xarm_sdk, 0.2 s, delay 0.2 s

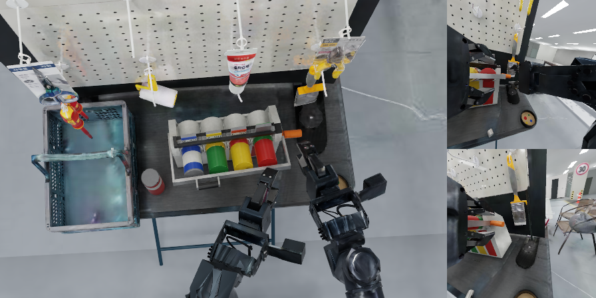R 589 -189 196, 86 31 -42, -42 -4 -90, 40. L 518 -109 229, 83 -44 -35, -42 -7 -90, 65. Camera 280 4 1603, 22 -1 -97, -4 -100 0
right.set_servo_cartesian([589.4, -188.5, 195.7, -114.8, 5.3, -72.7])
right.set_gripper_position(322)
left.set_servo_cartesian([518.5, -109.2, 229.1, -111.3, -13.9, -112.8])
left.set_gripper_position(516)

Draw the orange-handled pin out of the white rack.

right.set_servo_cartesian([590.5, -189.2, 197.8, -114.6, 4.8, -72.6])
right.set_gripper_position(319)
left.set_servo_cartesian([522.5, -110.2, 229.6, -111.3, -12.9, -113.2])
left.set_gripper_position(509)
